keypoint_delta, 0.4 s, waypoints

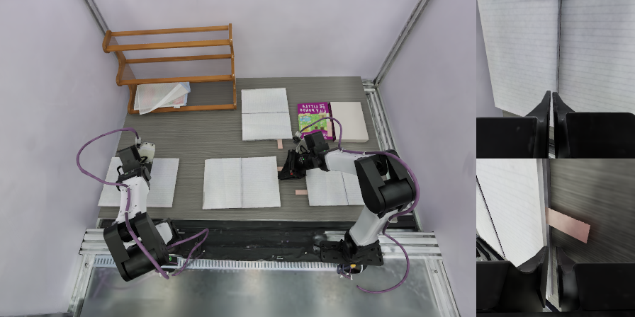R 127 932 420, -66 72 20, 74 67 2, 7. L -413 881 394, -35 79 51, 91 41 0, 0. Camera 949, -4 88 47, 100 5 0

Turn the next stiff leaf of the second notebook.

R499481504468456496464471497 L500500500501501500501501500
